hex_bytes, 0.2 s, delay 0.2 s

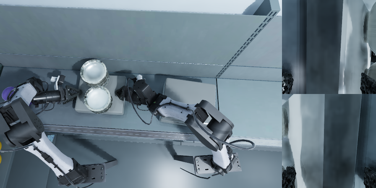R -97 855 276, -75 59 31, 61 79 -2, 81. L -326 855 279, 81 53 27, 55 -83 -1, 79. Camera 898, -1 95 31, 100 1 0

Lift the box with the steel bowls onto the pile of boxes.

7F87C684283F8078042447EA8328497E78027F5296
